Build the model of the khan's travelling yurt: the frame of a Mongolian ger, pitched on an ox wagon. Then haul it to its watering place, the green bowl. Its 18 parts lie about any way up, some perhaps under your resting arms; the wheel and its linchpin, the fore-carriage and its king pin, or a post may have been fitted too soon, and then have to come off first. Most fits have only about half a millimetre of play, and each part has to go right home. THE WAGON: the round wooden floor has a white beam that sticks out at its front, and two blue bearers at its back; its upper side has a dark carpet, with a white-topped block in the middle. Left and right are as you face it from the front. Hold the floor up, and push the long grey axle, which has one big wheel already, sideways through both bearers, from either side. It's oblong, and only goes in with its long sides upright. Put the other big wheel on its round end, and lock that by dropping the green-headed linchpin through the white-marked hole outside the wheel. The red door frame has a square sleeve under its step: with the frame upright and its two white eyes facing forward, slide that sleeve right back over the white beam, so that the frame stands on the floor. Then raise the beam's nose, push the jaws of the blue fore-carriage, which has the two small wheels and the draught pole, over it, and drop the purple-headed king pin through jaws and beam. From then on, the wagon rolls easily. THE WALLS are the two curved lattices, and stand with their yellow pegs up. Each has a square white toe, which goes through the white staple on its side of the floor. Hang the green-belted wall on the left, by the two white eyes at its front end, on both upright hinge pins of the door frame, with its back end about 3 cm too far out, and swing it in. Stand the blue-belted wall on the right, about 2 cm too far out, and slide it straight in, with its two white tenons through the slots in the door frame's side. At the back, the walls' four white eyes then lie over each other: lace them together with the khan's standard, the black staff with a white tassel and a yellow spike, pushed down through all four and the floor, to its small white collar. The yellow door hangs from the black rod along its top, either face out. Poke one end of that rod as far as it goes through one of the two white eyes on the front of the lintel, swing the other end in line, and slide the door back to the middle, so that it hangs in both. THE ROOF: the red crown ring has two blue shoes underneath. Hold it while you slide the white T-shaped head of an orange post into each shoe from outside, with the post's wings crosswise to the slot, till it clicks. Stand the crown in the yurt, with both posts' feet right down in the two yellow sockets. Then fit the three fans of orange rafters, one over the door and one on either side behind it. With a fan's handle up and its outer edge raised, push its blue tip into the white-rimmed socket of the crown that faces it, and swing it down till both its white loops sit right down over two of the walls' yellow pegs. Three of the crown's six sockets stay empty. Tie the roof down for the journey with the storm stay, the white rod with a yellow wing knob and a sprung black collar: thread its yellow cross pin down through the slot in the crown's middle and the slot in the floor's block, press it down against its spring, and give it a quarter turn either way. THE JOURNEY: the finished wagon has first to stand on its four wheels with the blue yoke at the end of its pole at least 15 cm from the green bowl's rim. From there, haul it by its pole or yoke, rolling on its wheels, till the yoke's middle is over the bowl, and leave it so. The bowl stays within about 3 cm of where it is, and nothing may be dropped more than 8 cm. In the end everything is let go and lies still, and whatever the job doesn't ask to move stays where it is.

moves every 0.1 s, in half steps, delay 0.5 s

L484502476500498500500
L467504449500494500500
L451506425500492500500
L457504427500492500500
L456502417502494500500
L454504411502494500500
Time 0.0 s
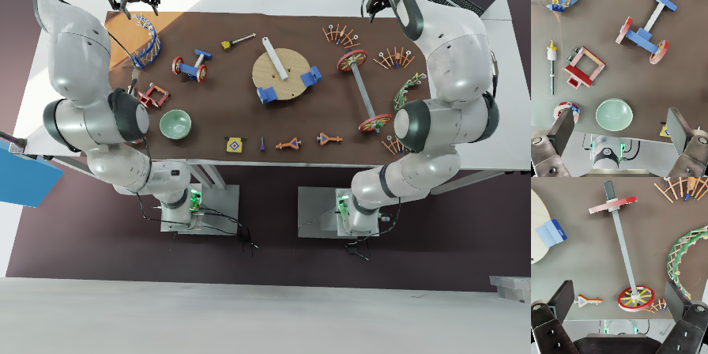C577 R600696432503600498600496498089e602648316 L396692436501600500599499514089e399647318

L448508403502494500500
L458508421
L456510419504496502500
L454510417504496502500
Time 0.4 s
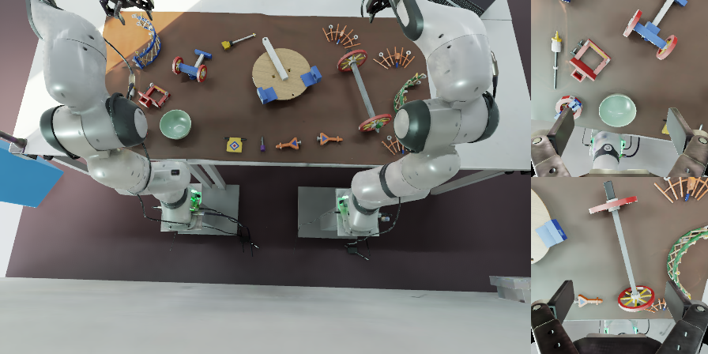C577 R600696432503600498600496498089e602648316 L390692428501600499598499519089e399647312

L446512409504494504500
L453510427504496504500
L452510423504496504500
L450512419504496504500
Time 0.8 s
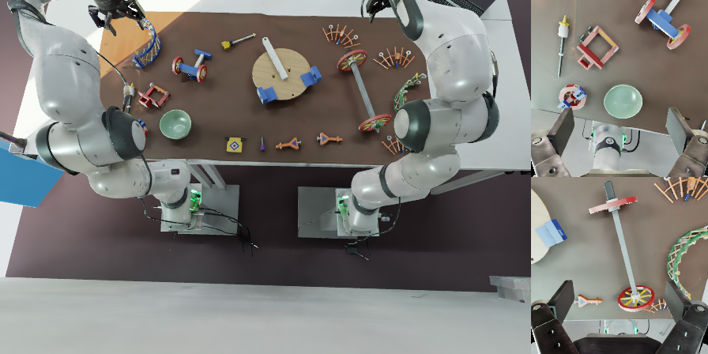C577 R600696432503600498600496498089e602648316 L384693419502600499597498523089e399646304

L444512411504496504500
L455512427
L456510421504498504500
L452510417502496504500
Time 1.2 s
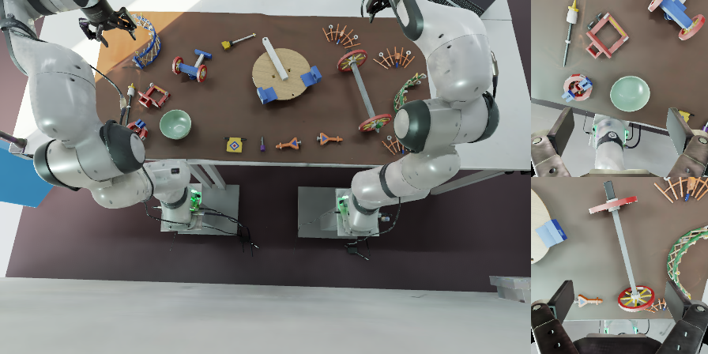C577 R600696432503600498600496498089e602648316 L378693409503600499596498527089e400647294

L446512409502496504500
L458510423
L456510417502496504500
L456510411500496504500
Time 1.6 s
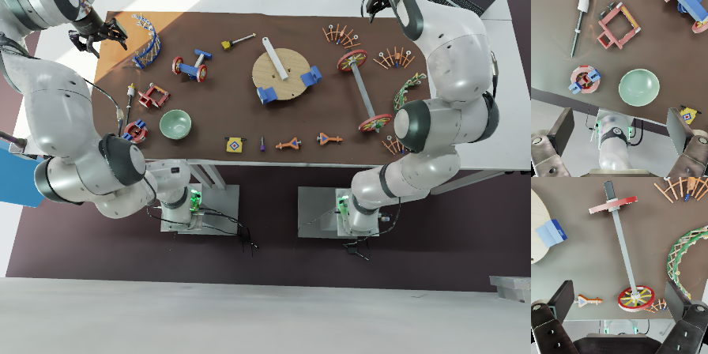C577 R600696432503600498600496498089e602648316 L372694400503600500595498530089e400648287

L448512401500494504500
L462510419
L460510415500498502500
L458510411500498502500
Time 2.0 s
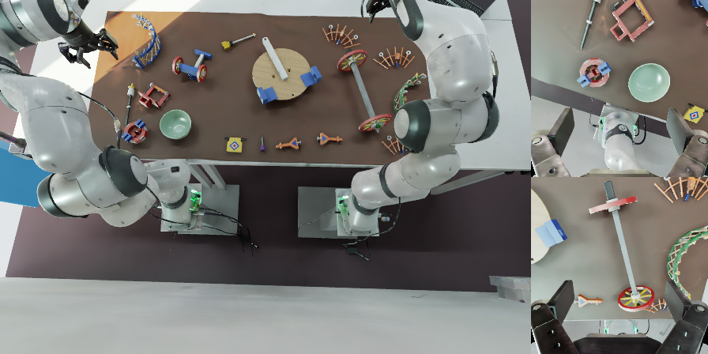C577 R600696432503600498600496498089e602648316 L365695391502600501594498534089e402650279

L450512401498496504500
L462510419
L464510417500496502500
L462510413500496502500
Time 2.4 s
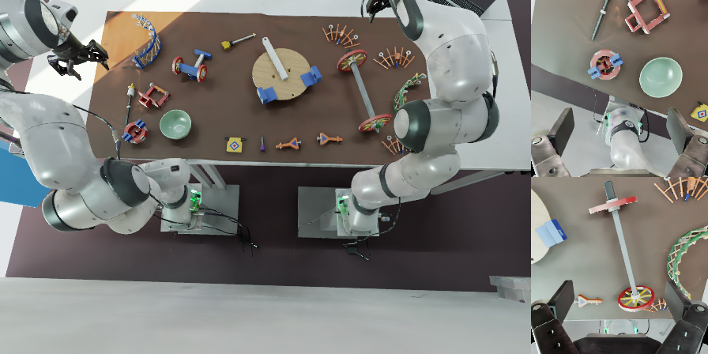C577 R600696432503600498600496498089e602648316 L359695382502600501593498538089e403653274

L456512407500496502500
L464510419
L469510425500498502500
L475510433
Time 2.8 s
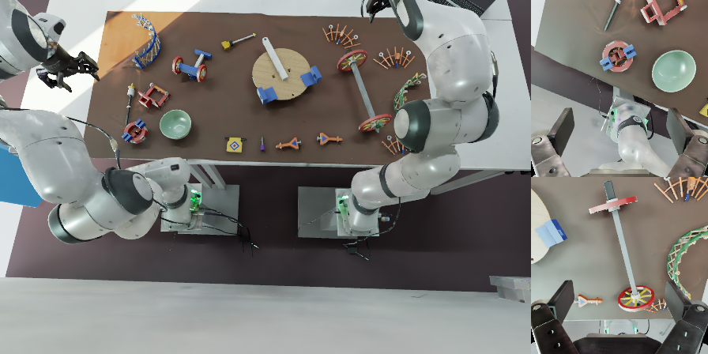C577 R600696432503600498600496498089e602648316 L352696371502600501591498541089e405655268

L479510440498498504500
L481510446
L483508450
L487508454
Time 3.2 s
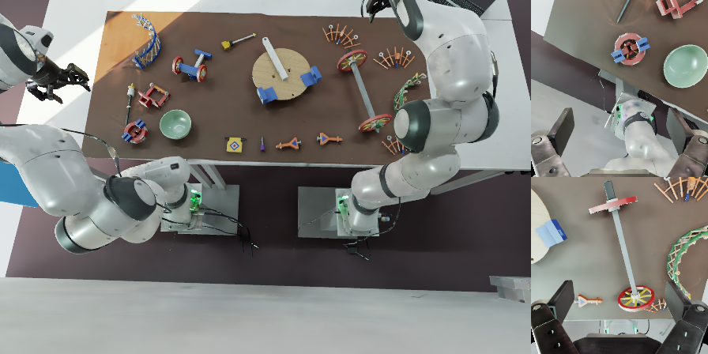C577 R600696432503600498600496498089e602648316 L346697362502600502590497544089e407657264

L489508458
L491508458500502502500
L491508460
L491508458500500502500
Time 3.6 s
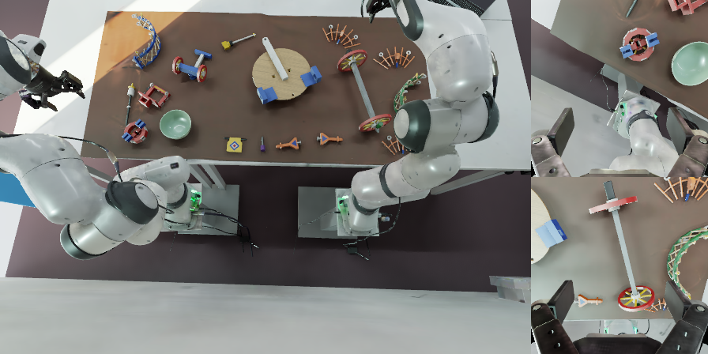C577 R600696432503600498600496498089e602648316 L343697357502600501589498546089e408659262

L493506464
L497506468
L499506474
L500506476
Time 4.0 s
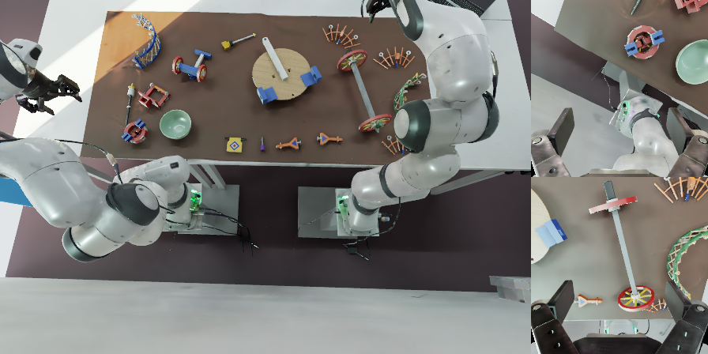C577 R600696432503600498600496498089e602648316 L341697355502600502588498547089e408659261

L500508476
L500508476
L502506478
L502504484
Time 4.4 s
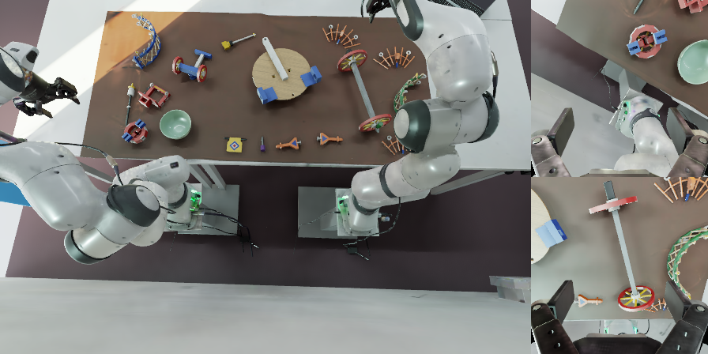C577 R600696432503600498600496498089e602648316 L340697354502600502588497548089e409660261

L502502492
hold
hold
L498500504
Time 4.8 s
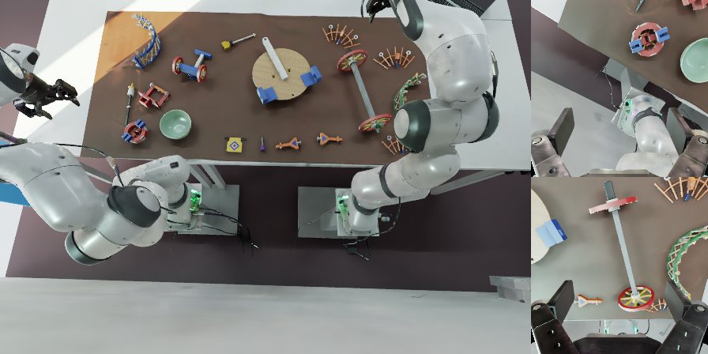C577 R600696432503600498600496498089e602648316 L340698352501600501588499547089e409661260

L496498504
L496498504
L496498504
L498498504
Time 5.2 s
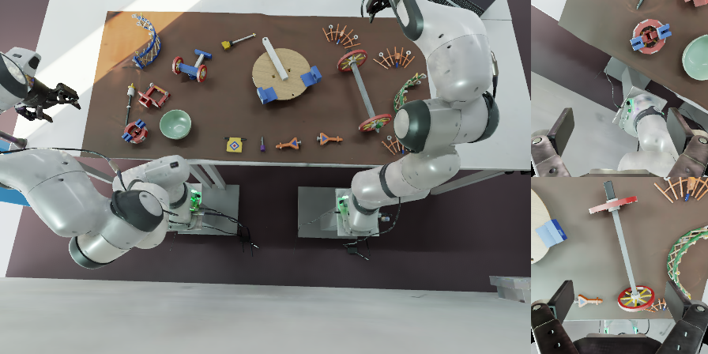C577 R600696432503600498600496498089e601648316 L341698350501600502589499546089e410662258

L498498504
L498498504
L498498504
R489498472 L498498504
R477498444 L498498504
R468496417500498500500 L498498504
R470494417 L498498504
R468494405502500500495 L498496504
R468496397502502500495 L498496504
R464500389 L498496502
R470502409 L498496502
R472502405502502502500
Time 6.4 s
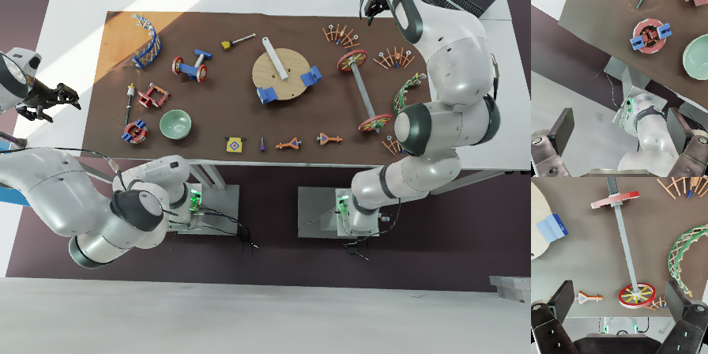C577 R597695427504600497600496500089e601647311 L341699350501600501589499546089e410662258

R472502401502500502500
R472500391
R476502409
R482500406502500502496
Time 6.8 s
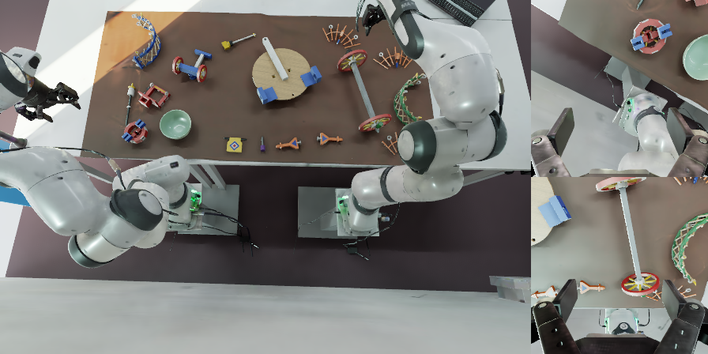C577 R593694414505600498600495501084e601646299 L340698350501600501588499547089e410661259

R488500400
R492498390
R492500412
R506498412504500504500
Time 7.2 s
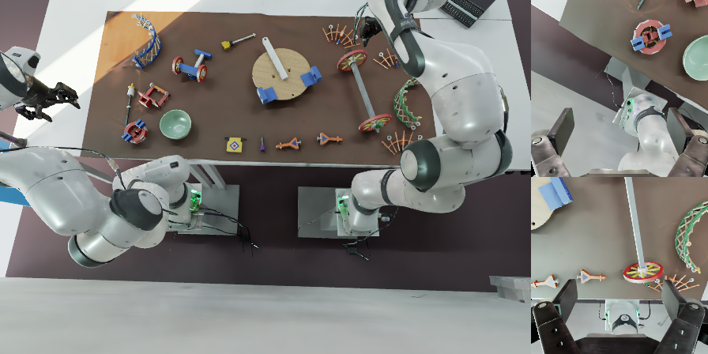C577 R590693404506600497600494502084e601646290 L340698350501600501588499547089e410661259

R516500410504498504500
R526500404502496504500
R544500407504494504494
R560500411504492502494
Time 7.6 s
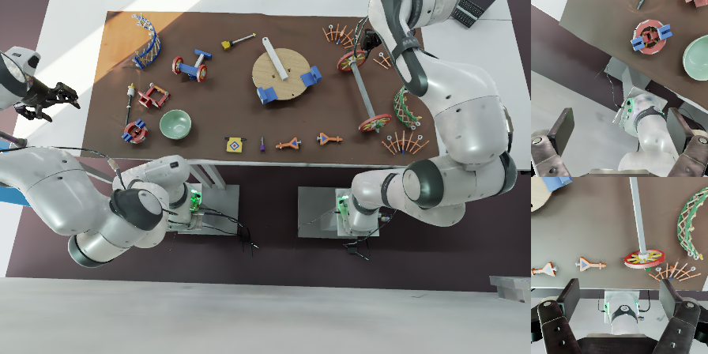C577 R590692391506600497600494503080e602647278 L340698350501600501588499547089e410661259

R574500415504492502494
R559504437504492500500
R567506445504492498500
R575508449502492496500
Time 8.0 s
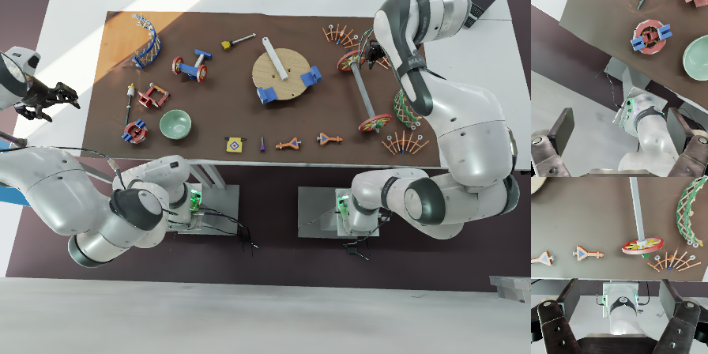C577 R593690381506600497600494503080e603650269 L340698350501600501588499547089e410661259

R589510448502492496500
R573510455502494498500
R577512456502494498494
R581514454502494496494
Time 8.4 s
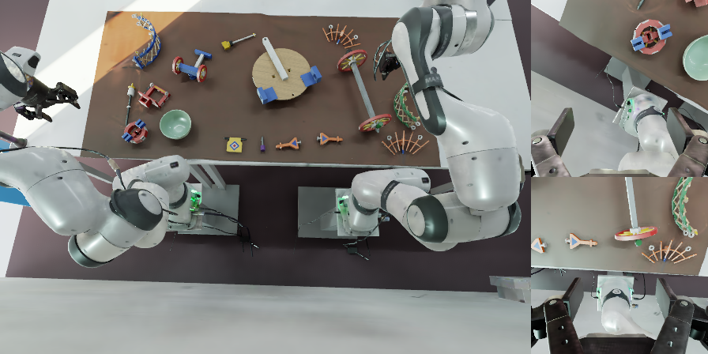C577 R603689372505600499600496506074e605654260 L340698350501600501588499547088e410661259

R591518450502492496494
R571516457504494498500
R571524455504492498500
R573532455504492496500
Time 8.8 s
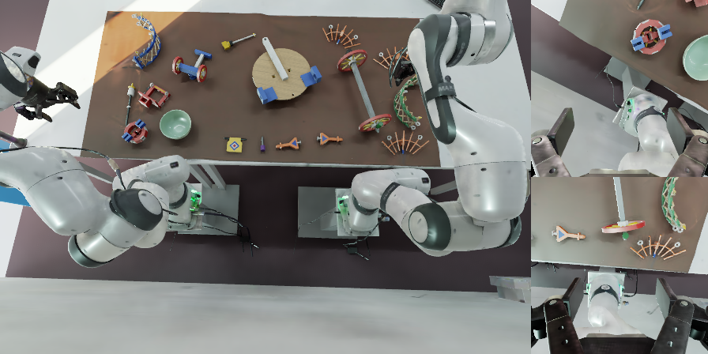C577 R612690368505600498600495508074e606656256 L340698350501600501588499547089e410661259

R583540454504492496500
R577558456504490496500
R569574459506490496500
R555576467508490496500
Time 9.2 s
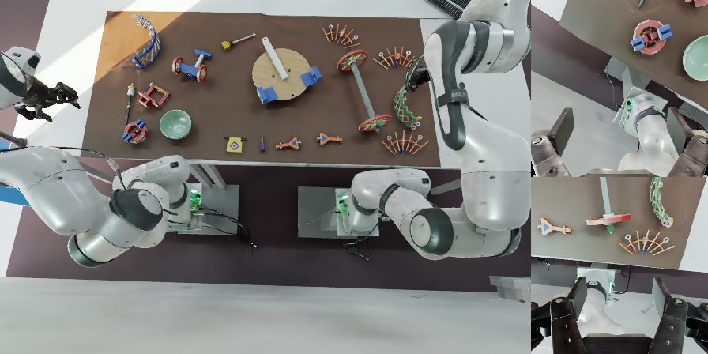C577 R623691363505600498599495510068e607658252 L340698351501600501589499547088e410661259

R530586477508490496500
R512594484508490496500
R502594488508490494500
R486596500508490494500
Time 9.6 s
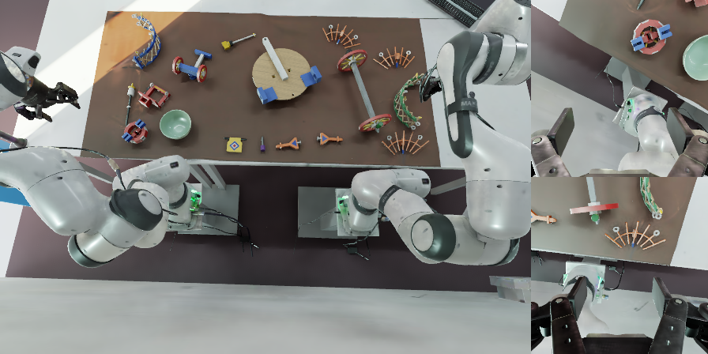C577 R635698357506600497599495513068e608662247 L340698351501600501589499547088e410661259

R474592507508492494500
R464590513508492496500
R472566509506496496500
R462560515506498496500
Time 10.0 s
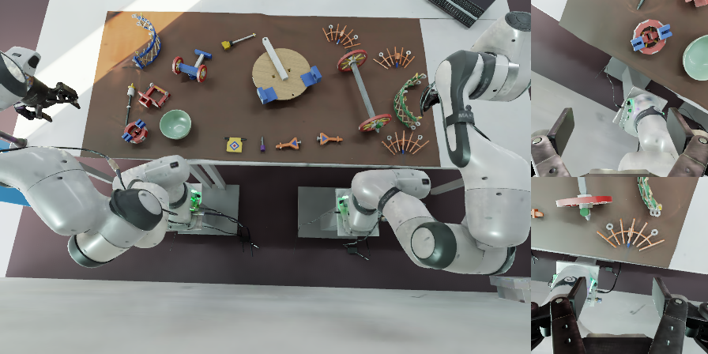C577 R637709356506600498599494515068e609665244 L340698351501600501588499547088e410661259

R454558521508498496500
R441566529508498496500
R448554523508500498500
R445560525
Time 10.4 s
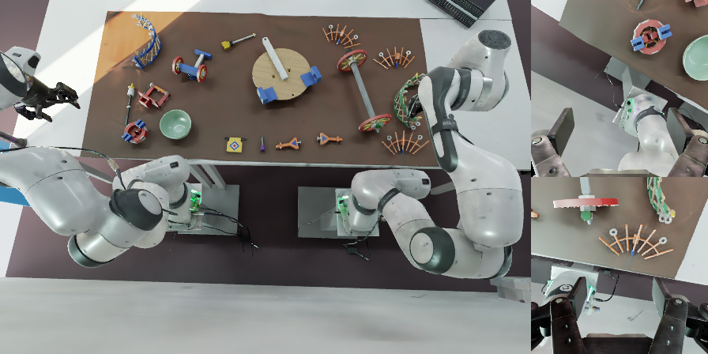C577 R633722358507600498598494520068e609666242 L340698351501600501589499547088e410661259

R443562529
R441566533
R451558527502502502500
R460556523
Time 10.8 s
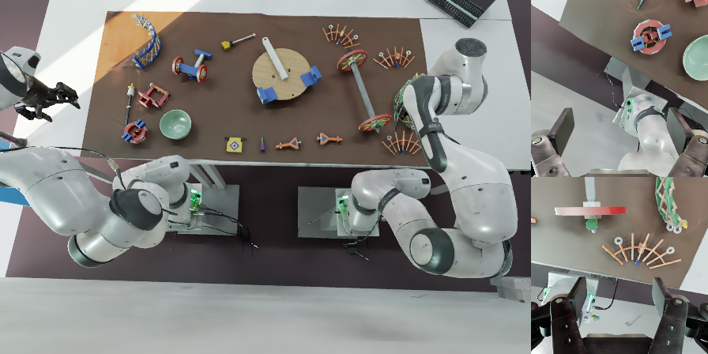C577 R628730361509600499597491522068e609666242 L340698351501600501589499547088e410661259

R470550519
R474548517
R476542516
R478536514
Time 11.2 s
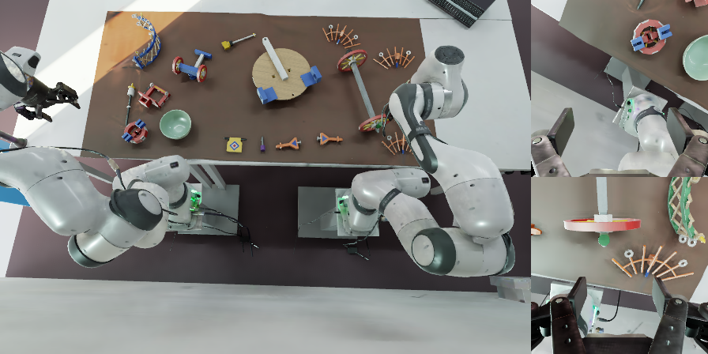C577 R621739365510600501597490522068e610665244 L340698351501600501589499547088e410661259

R478530512
R480528512
R480526512
R480526512
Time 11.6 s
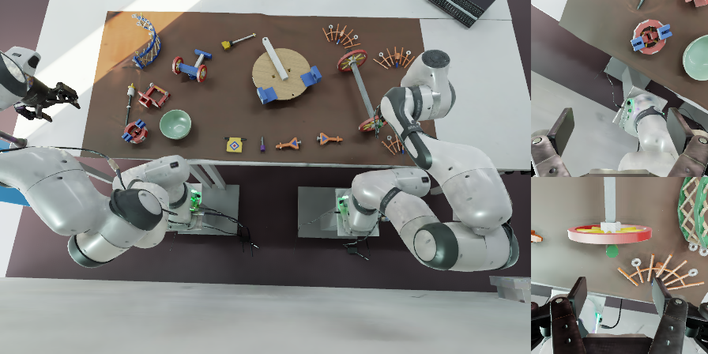C577 R619745366510600501597490522068e611663246 L340698351501600501589499547088e410661259

R480526510
R482520508
R484514508
R484510508
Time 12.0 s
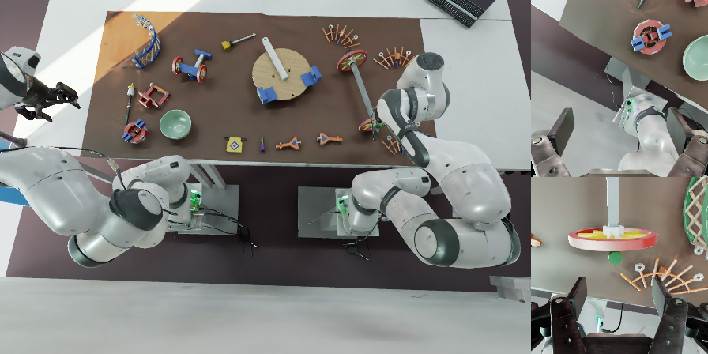C577 R618748367510600501597490522068e611662248 L340698351501600501589499547088e410661259

R486508508
R486508506
R486508506
R488508506
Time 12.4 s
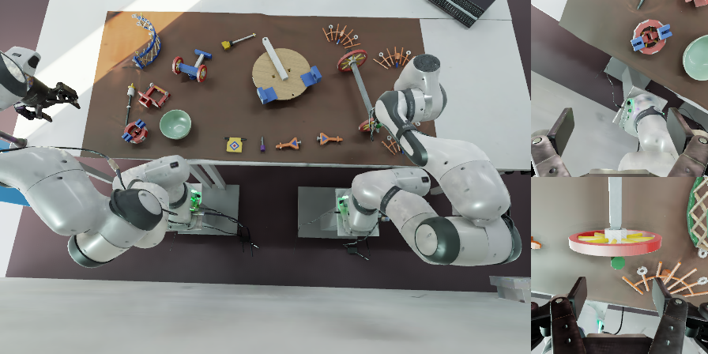C577 R617749367510600500597491522068e611661249 L340698351501600501589499547088e410661259

R492506504
R496504502
hold
hold
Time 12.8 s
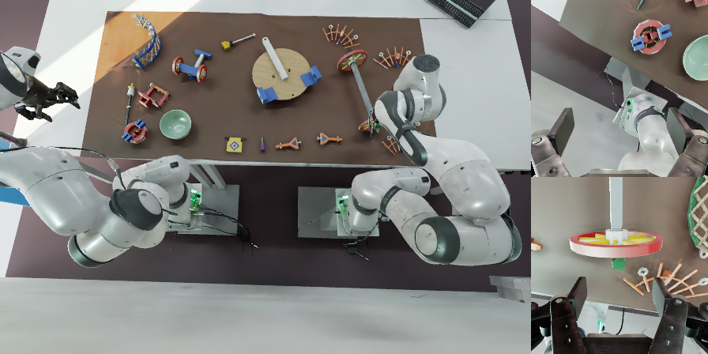C577 R616750368509600501597491521068e610661249 L340698351501600501589499547088e410661259

hold
hold
R504520500500498502490
R508538500500498504490
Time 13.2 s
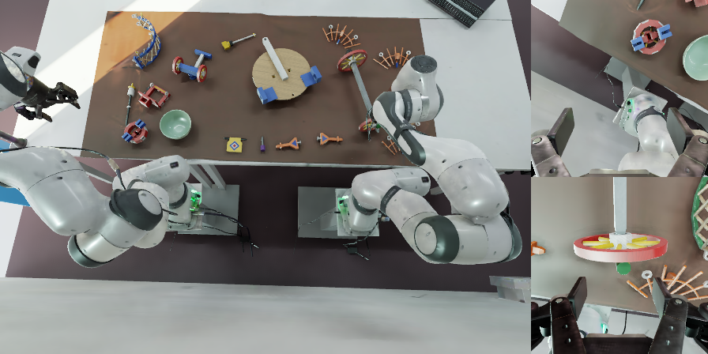C577 R615751368509600501597491521068e610660250 L340698351501600501589499547088e410661259

R510542498500498506491
R514546498498500506493
R516540498498500506493
R518536500498498504494
R518530500
R520526498
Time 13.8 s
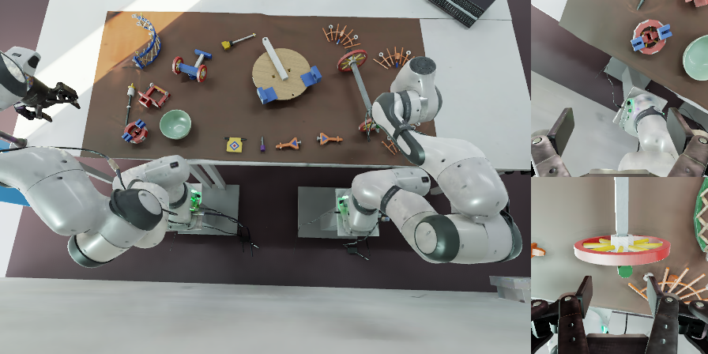C577 R615754369507600502598492521057e610660250 L340698351501600501589499547088e410661259

R520524498
R520522498
R522522498500496500500
R522520498
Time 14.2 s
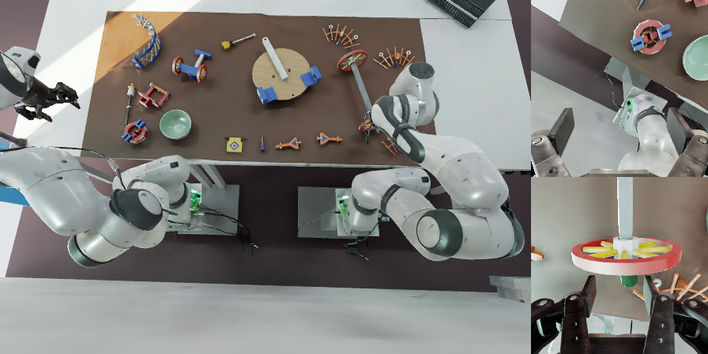C577 R615760369505600501598495519051e611658253 L340698351501600501589499547088e410661259

R522516498
R522510498500494500500e508500502
R520506498500494498500e508502498
R520502498500492498500
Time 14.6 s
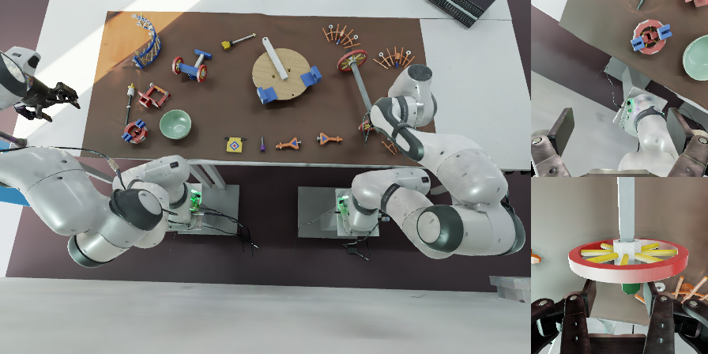C577 R615762369504600501598496519051e611657255 L340698351501600501589499547088e410661259

R518502498500492498500
R516502498500492496500
R512502500500492498500
R506500500
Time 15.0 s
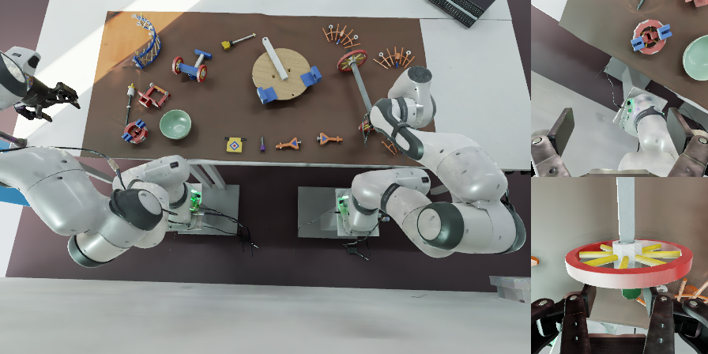C577 R615764369503600501598497518051e611657255 L340698351501600501589499547088e410661259

hold
hold
R500500500500500500460
R500500500500500500460
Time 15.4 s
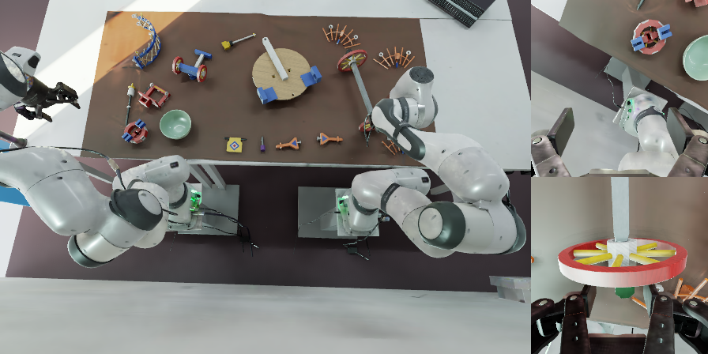C577 R617764368504600501598496520051e611657255 L340698351501600501589499547088e410661259

R500500500500502500460
R500498500500502500467
R500498500500502500482
R500498500500502500482
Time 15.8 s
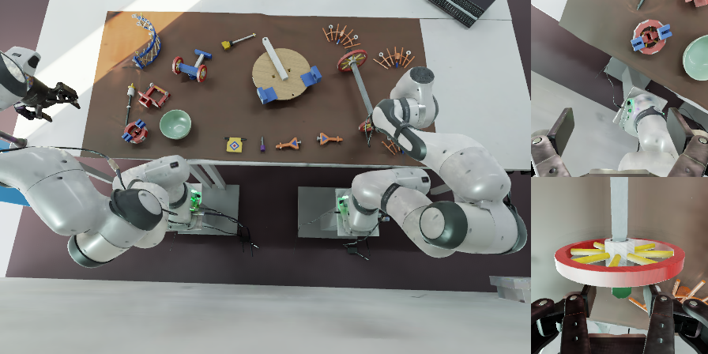C577 R617764368504600501598496522049e612657255 L340698351501600501589499547088e410661259

R500498500500502500482
hold
R500492500
R500486500
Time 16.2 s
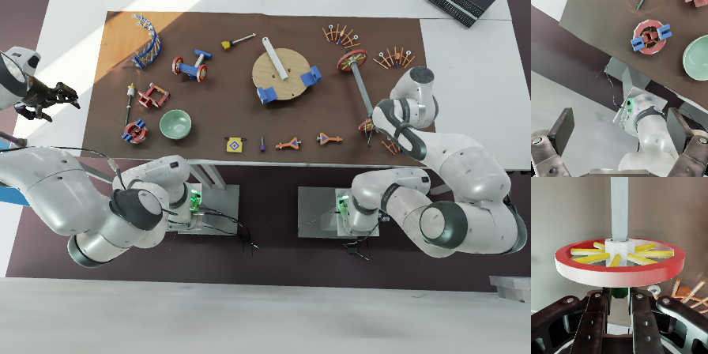C577 R617764369504600501598496522019e612657255 L340698351501600501589499547088e410661259

R500480500
R500472500
R500464498
R498456498
R496446496
R492440496
R488436494
R486434492
R484448492
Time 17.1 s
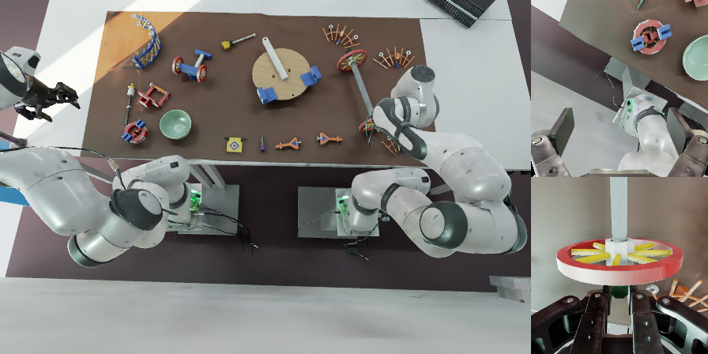C577 R618763369504600500598496521018e612657255 L340698351501600501589499547088e410661259

R482464490
R482476490
R482484490
R482484490
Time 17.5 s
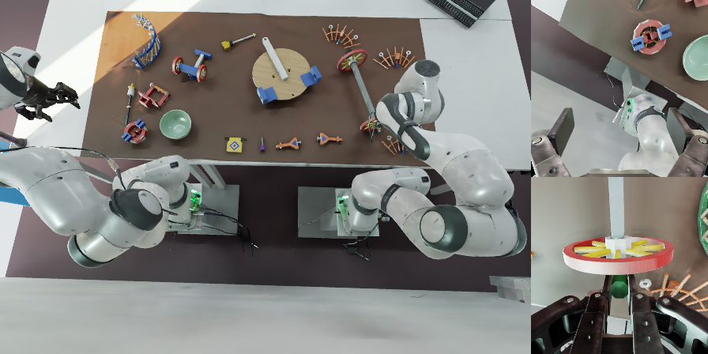C577 R619756370505600501598495521018e612658253 L340698351501600501589499547088e410661259

R482484490
R486484492
R490488496
R496494498
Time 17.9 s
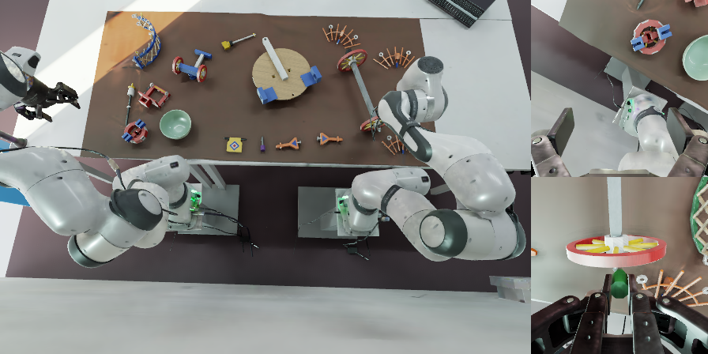C577 R619754369505600501598495521018e612659251 L340698351501600501589499547088e410661259

hold
hold
hold
hold
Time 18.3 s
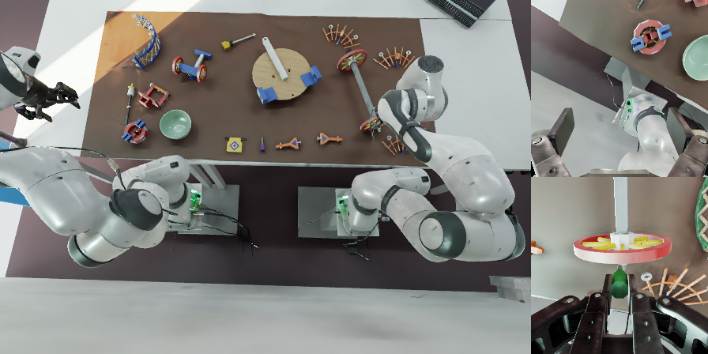C577 R617752368504600500598496521018e612660251 L340698351501600501589499547088e410661259

hold
hold
hold
hold
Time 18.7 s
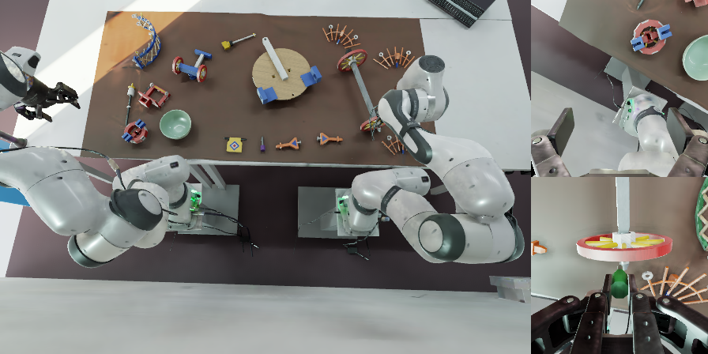C577 R617750369504600501598496521018e612660250 L340698351501600501589499547088e410661259

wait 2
R504464512504502498490
R506426524508506498490
R511400552514514496490
R514384576522520494490
R514402588524524492490
R514424594524526490490
R514446598522526490490
R516464606522526490490
R518474612520528488490
R520478616520528488490
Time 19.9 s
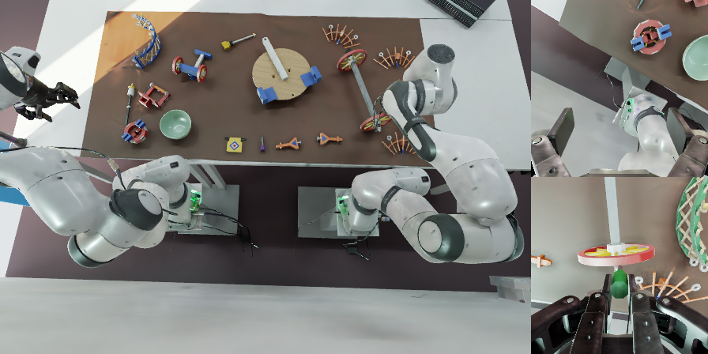C577 R618737377506599510599493514018e612660250 L340698351501600501589499547088e410661259

R516484618520528486490
R516488620522526486490
R514492620522526484490
R510498618522526484490
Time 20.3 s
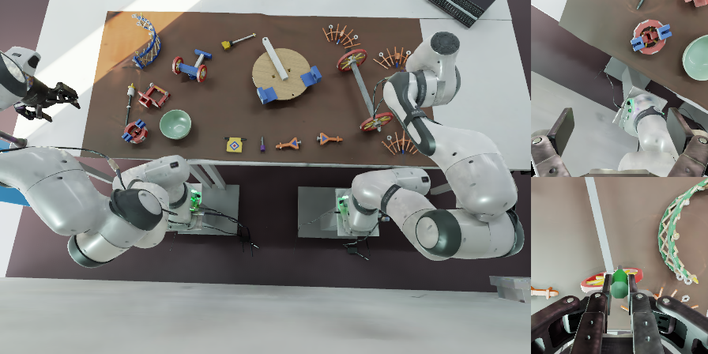C577 R618730389509597522600491501018e609657255 L340698351501600501589499547088e410661259

R504502618524526486490
R500506618524524486490
R496512618524524486490
R490516618522522486490
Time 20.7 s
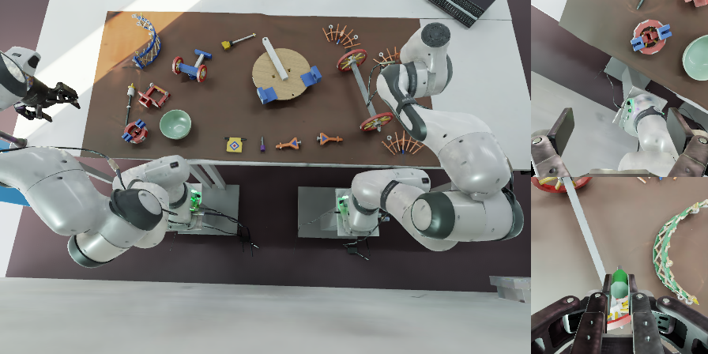C577 R617728405516593532598488485018e605651266 L340698351501600501589499547088e410661259

R486520618522522488490
R478524618522522490490
R474528617524520490490
R470532615524520490490
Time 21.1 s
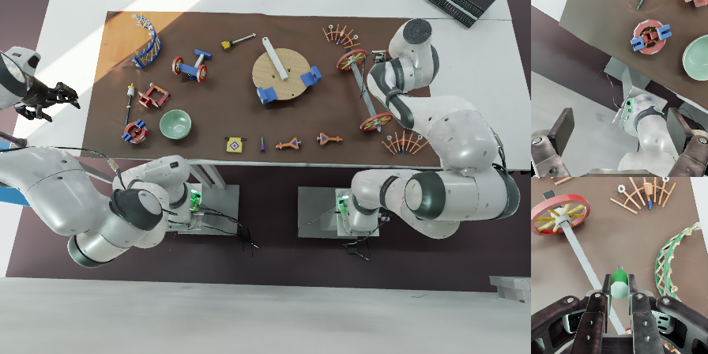C577 R616729417524589540595487473018e602648276 L340698351501600501589499547088e410661259

R464536611524518492490
R460538609522518494490
R456540609522516496490
R454542605522516496490
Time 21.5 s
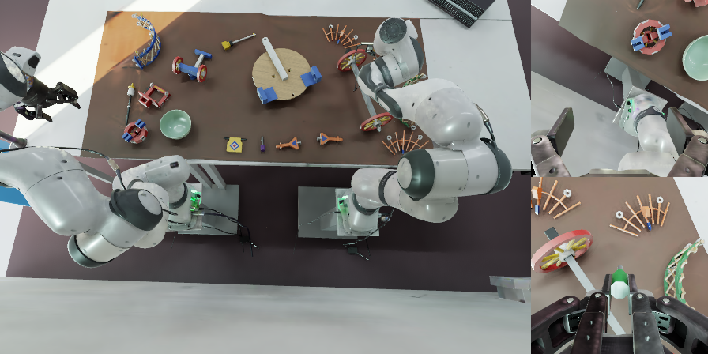C577 R612732430533583545591486460018e598646289 L340698351501600501589499547088e410661259

R452546601520516494490
R450546597520516494490
R444550595520516494490
R440552593520516494490
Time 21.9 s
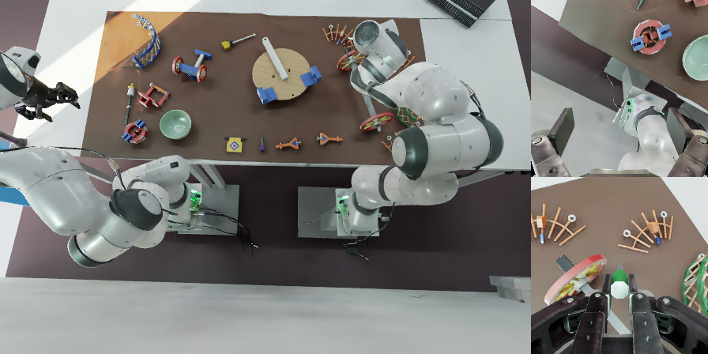C577 R605739444542575551585488449018e598646305 L340698351501600501589499547088e410661259

R436554589522516494490
R432556585520514494490
R430558583520514494490
R430558581520514494490
